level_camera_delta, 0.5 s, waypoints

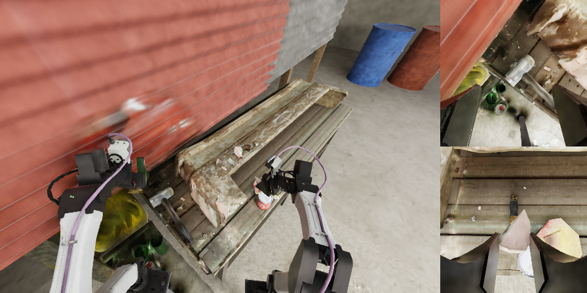R 185 667 433, -67 44 60, 68 4 73, 37. L -307 546 391, 8 53 84, 100 0 -10, 87. Camera 869, 1 71 70, 100 -1 0

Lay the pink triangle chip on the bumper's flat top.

R520416677502577496496 L500500500500500500501
